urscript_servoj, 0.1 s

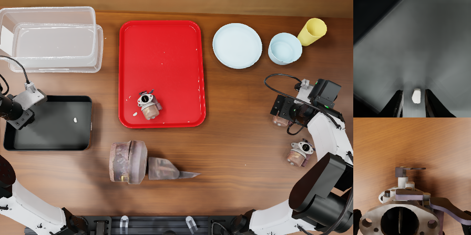R joints -27 111 69 -28 -3 -7, 377 -432 41, 32 -11 -94, -35 -94 -1, 92. L joints 31 123 86 -53 -1 68, 342 446 21, -1 0 -100, -63 -78 1, 21. Camera 155 -10 877, 22 -4 -97, 0 -100 5
servoj([-0.4689, 1.9343, 1.2056, -0.4908, -0.0449, -0.1246]) # right
rq_move(1) # right
servoj([0.5339, 2.1486, 1.4931, -0.9226, -0.0095, 1.1946]) # left
rq_move(196) # left

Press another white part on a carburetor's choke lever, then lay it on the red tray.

servoj([-0.4630, 1.9543, 1.1926, -0.4710, -0.0365, -0.1126]) # right
rq_move(0) # right
servoj([0.5332, 2.1532, 1.4885, -0.9151, -0.0065, 1.1860]) # left
